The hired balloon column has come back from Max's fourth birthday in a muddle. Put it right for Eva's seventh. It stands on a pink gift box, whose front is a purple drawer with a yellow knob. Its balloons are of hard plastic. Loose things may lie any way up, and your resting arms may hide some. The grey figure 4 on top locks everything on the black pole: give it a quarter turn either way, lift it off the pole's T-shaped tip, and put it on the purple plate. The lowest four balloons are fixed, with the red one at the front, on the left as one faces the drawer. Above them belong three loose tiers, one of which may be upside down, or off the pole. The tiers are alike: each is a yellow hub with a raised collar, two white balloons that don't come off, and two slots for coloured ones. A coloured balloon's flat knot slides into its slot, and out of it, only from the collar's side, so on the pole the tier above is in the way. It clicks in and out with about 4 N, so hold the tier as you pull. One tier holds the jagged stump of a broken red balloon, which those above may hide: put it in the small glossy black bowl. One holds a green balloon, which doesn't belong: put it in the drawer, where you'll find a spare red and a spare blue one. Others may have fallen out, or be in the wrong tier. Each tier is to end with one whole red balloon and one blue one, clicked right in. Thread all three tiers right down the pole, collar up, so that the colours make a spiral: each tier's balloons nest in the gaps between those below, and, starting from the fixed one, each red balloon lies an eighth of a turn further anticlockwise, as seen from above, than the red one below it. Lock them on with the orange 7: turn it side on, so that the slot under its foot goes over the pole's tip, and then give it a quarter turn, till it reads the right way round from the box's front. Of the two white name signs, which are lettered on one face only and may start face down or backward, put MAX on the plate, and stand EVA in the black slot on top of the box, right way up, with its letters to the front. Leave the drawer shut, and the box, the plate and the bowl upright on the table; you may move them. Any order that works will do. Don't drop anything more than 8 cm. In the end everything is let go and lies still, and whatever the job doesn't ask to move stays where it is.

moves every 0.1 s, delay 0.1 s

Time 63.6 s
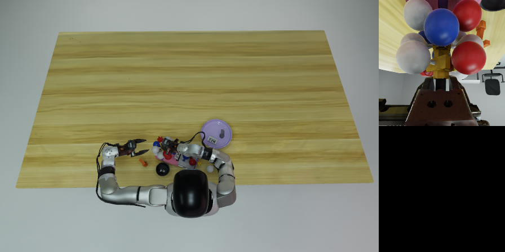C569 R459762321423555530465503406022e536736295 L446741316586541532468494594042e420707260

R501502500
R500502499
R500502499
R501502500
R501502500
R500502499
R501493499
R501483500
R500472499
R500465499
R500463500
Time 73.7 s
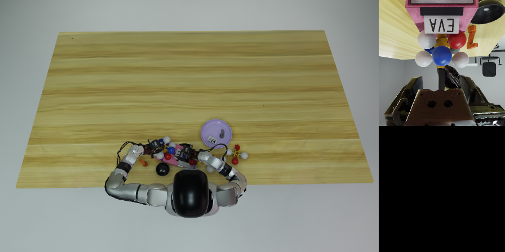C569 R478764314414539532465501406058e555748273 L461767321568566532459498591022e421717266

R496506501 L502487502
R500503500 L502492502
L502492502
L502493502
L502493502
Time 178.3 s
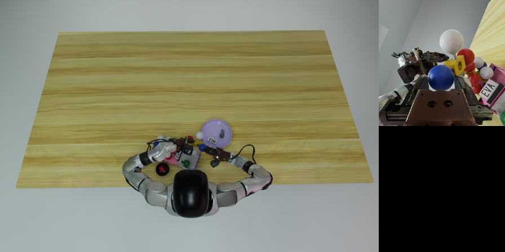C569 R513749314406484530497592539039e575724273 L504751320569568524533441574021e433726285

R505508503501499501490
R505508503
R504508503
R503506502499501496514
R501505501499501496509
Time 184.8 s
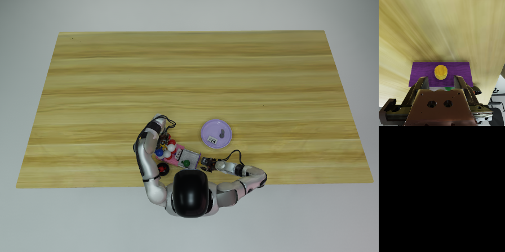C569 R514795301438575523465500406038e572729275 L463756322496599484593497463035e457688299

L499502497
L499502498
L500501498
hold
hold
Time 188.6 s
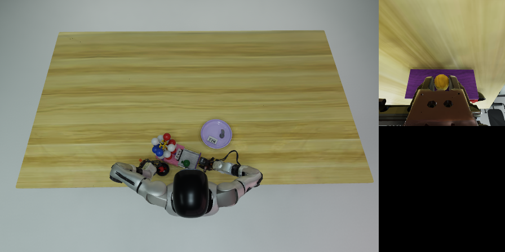C569 R511800302439575524464501407022e568734276 L431788302463586534567500574031e426713280

L502501498
hold
hold
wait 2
R492500503
R484500506
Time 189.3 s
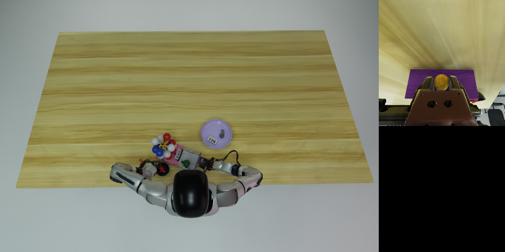C569 R511800302439575524464501407022e567734277 L431788302463587534567500574031e426713280

R477500508
R474500509
R473500509
R473500509 Le497502493
R473499510 Le497503493
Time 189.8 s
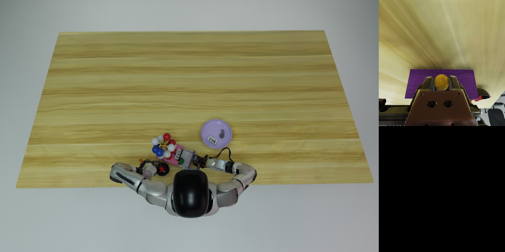C569 R500800307439575524465501406022e561737281 L431788301463587533567500574031e426713280

R473499510500500500490 L501499503
R475500510 L501498505
R476500509
R481500507 L496508501
R485500506 L493515503501499500500
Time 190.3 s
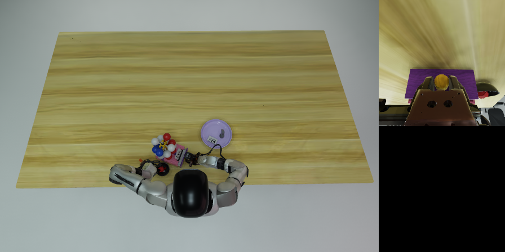C569 R490800310438575524465501406022e554740285 L431788302464587534568500574031e425714279

R488499504 L491519505
R491500504 L490519507
R494500503 L490518508
R494499503 L491517506
R493499502501500501518 L493510504500499500469
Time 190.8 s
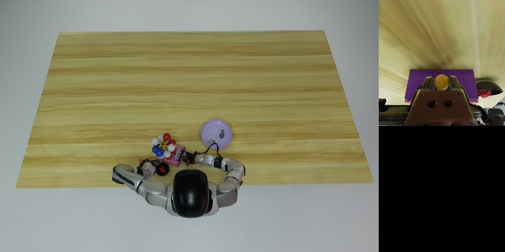C569 R488800311438575523465500406022e551741287 L428796304464587535568499574031e426718279

R493499502501500501518 L496504502500499500469
R493497502501500501514 L498501500500499500484
R492491509503501503500 L499501499499499500487
R494492509503501502500 L499501499499500500487
R496494506502501502500 L500501499499500500487
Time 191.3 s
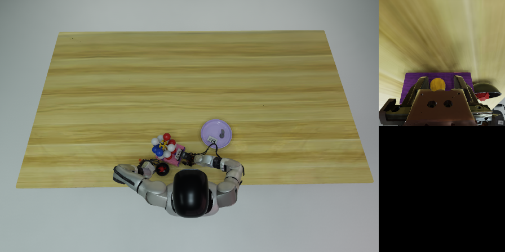C569 R487801311439576522465499406038e549741287 L428798305464586534567499574013e427719280

R498496504 L500501499
R498498501
hold
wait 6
R505494499 L500491499
R511488497 L500480498
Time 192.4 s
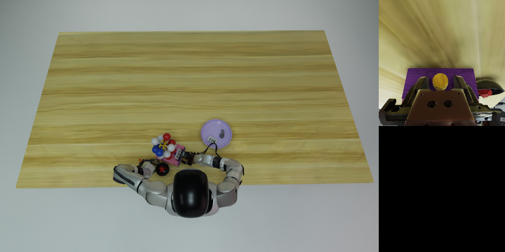C569 R486800311438575523465500406038e550741287 L427797306463586534567499574013e426718279

R516482495 L503462501500499500490
R518479493 L506451502500499499490
R520481494500503507500 L511439506500497499490
R521484495500506514500 L515433507499497499490
R521487497502507520500 L520429511499496499490
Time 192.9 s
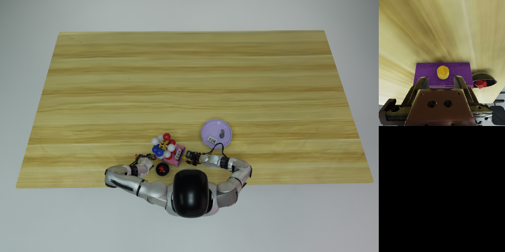C569 R494793309436573525462498408038e559737284 L427776309461585535563497578013e423705274

R521487499504506521500 L522427513499495498490
R517490500505503516500 L525428515498494498490
R513493501505502510500 L525427517498493498490
R507497500503500505500 L525435517498492498490
R506501499 L524441516499491498490
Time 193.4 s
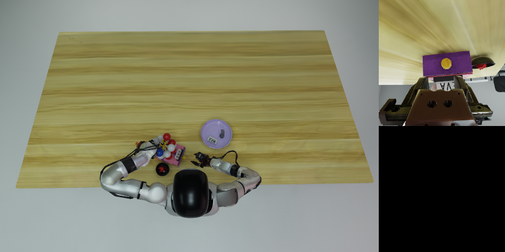C569 R501788309422553534456492411038e567736274 L438740318458585531555496584013e427690272

R505503499 L528447515499490498490
R505504498 L530451513498488498490
R505504498 L527473506495487498490
R503503499 L525489504496487498490
R502502499 L524509502497489498490
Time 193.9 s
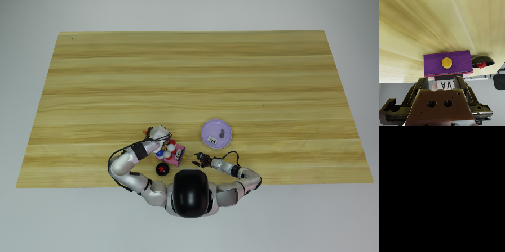C569 R502789309422553534456493410038e568736274 L451723323455586524545499589013e440677281

R501502499 L525520501499490499490
R500501499 L519533501501492498490e525501521
L515539501502495499490e522506521
L505534500502496499490
L502525501502497499490
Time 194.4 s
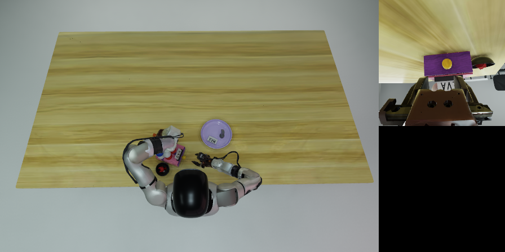C569 R502789308423554534456493410038e568736273 L459736322453586517537502593013e450676289

L501509503503499499490
L502502503
L502498503
L502497502
L502497502
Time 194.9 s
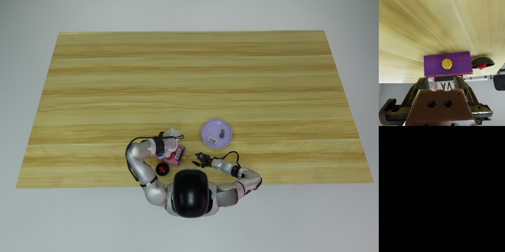C569 R502789308423554533456493410038e568736273 L459741322453586517536501593013e451679292

L502497502
L502497502
L501498502
L501498502
hold
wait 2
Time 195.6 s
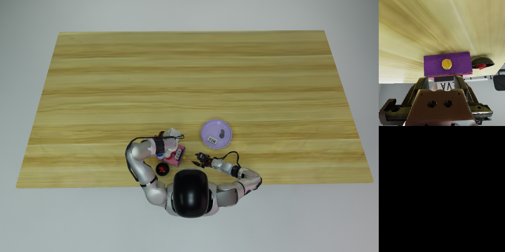C569 R502789308423554533456493410038e568736273 L459740323453586518536499593013e451679292

hold
L500504499
L501508499
L499508498
L497505498
L499503501
L502502503
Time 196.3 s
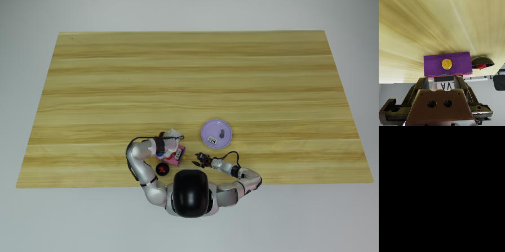C569 R502789308423554533456493410038e568736273 L459742322453586519536499593013e451680293

L502502500
L501502495
L499505496
L498507499
L498509501e503502503
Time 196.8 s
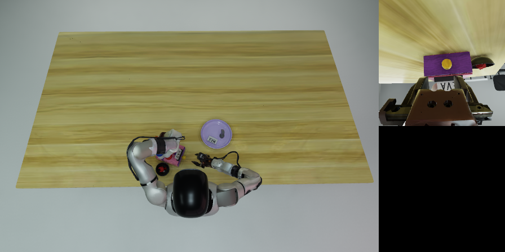C569 R502789308423554533456493410038e568736273 L460743322453586519536499593013e452680293

L499510501e504503504
L498507499
L498504499
L498502500
L498502500
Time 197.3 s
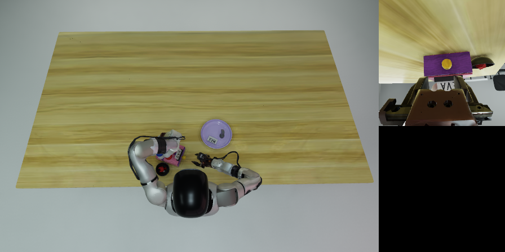C569 R502789308423554533456493410038e568736273 L460745323453587519536499593013e453681294

L498502500
L498502500
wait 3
L500502499500502500490
L500503500500505500490
L500503501500515500490
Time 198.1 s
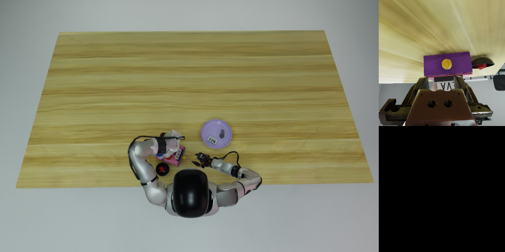C569 R502789308423554533456493410038e568736273 L459745323454586520537499593013e452681294

L501503502499523501490
L502503502499529501490
L502503502499530501490
L502503502500531501490
L502503502500531502490
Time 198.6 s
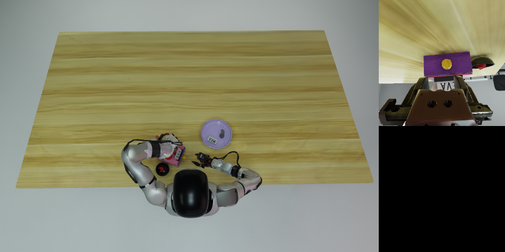C569 R502789308423554533456493410038e568736273 L460745324463587534566499575013e447679290

L503503501500531502490
L503503501499531502490
L503504501499531502490e476510483
L503504501499531502490e474514483
L503503501500531502490
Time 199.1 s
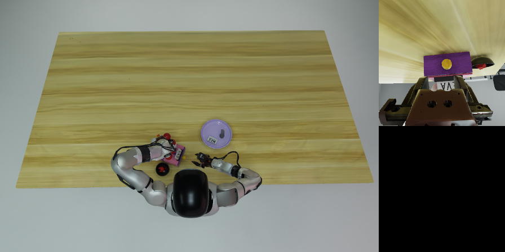C569 R502789308423554533456493410038e568736273 L461745324483586548593498536013e438679282

L503503500499532503490
L503504500499532502490
L503504499499531502490e486513488
L503504499499531502490e488514490
L503503499499531502490
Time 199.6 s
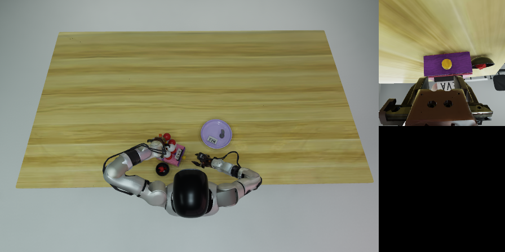C569 R502789308423554533456493410038e568736273 L463745325506585552600498491014e430684275

L503504498499527503490
L502504498499521502490
L501503499499512502490
L500504498499506501490
L499504499
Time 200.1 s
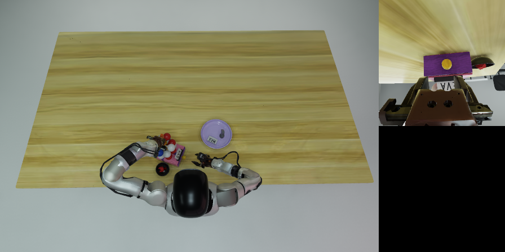C569 R502789308423554533456493410038e568736273 L464745324518586548594500465014e428686273

L500503499
L500503499
L499503499
L499503499
L499503499
L500503499
L500503499
L499503499
L500503499
L500503499
L499503499499500501516
L500503499499500501516
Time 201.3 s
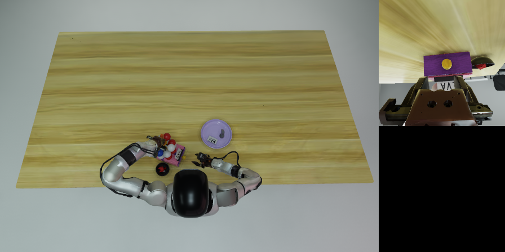C569 R502789308423554533456493410038e568736273 L464745324519586548593499464016e428686272

L498494495499500501513
L498481492
L498475489501501499500
L498477487
L498475492499504494500
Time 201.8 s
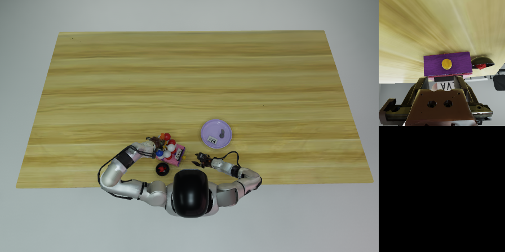C569 R502789308423554533456493410038e568736273 L462739321519585548593499464028e426686268

L498471497498507490500
L493470499496510485500
L489472499495511483500
L484481496492511482500
L481489494489510482500
